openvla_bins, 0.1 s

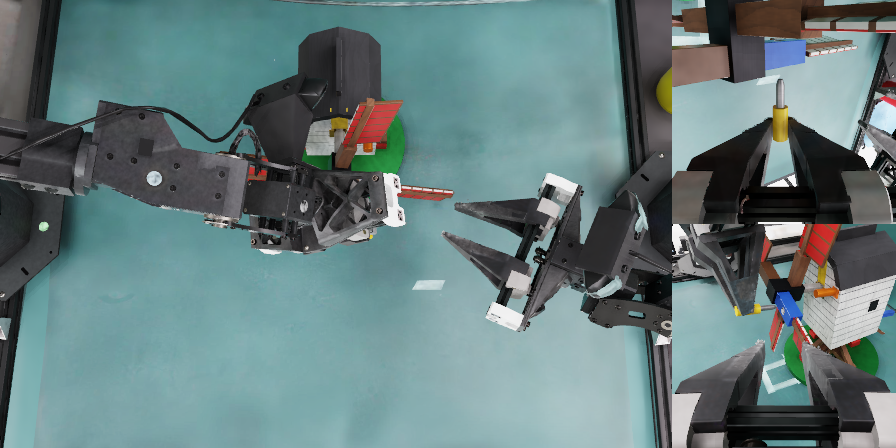R 126 -1 605, -88 -38 28, 44 -88 19, 26. L 29 4 620, 55 14 83, 83 -20 -52, 9. Camera 786, -2 -22 -98

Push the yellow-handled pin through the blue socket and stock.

128 128 128 128 128 128 101 128 128 128 128 128 128 0
